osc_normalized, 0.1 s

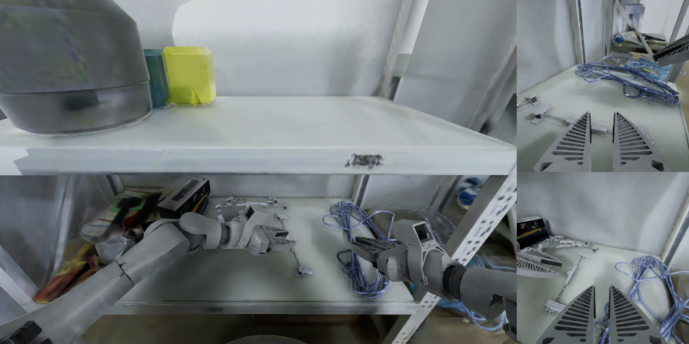R 454 -259 139, 81 29 -52, 34 -94 0, 24. L 528 -79 76, 37 -80 -48, -90 -43 1, 40. Base. Camera 34 23 617, 87 0 -50, 0 -100 0

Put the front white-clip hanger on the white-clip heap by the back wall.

[0.000, 0.000, 0.000, 0.000, 0.000, 0.000, 0.56, -0.149, -0.009, -0.027, 0.005, -0.003, -0.121, 0.33, 0.000, 0.000, 0.000]
